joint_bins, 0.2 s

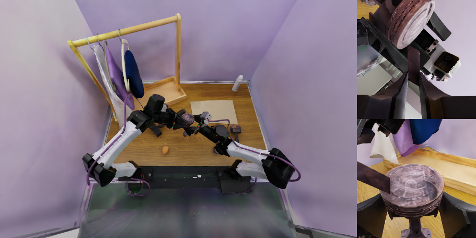R joints 46 67 25 51 -9 1, 251 -9 248, 58 80 15, 81 -58 -1, 71. L joints -38 73 75 -41 33 -95, 197 2 320, 18 -82 -54, 57 -36 74, 16. Camera -143 40 976, 49 0 -87, -1 -100 0

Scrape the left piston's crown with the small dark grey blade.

127 128 128 128 127 128 90 129 137 136 129 129 129 0
